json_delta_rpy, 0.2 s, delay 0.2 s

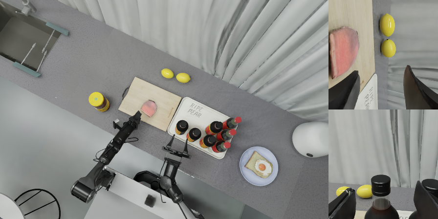R 354 -9 264, 99 13 3, 13 -99 -1, 58. L 383 249 132, 93 -13 -35, 34 -7 94, 46. Camera 228 19 1418, 19 9 -98, 43 -90 0

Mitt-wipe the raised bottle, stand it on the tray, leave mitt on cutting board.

{"right": {"position": {"x": 0.9, "y": -0.3, "z": 0.8}, "rotation": {"roll": 0.1, "pitch": 0.1, "yaw": -0.2}, "grip": 0.59}, "left": {"position": {"x": -2.2, "y": -0.1, "z": 3.9}, "rotation": {"roll": -0.1, "pitch": -0.6, "yaw": 0.0}, "grip": 0.47}}
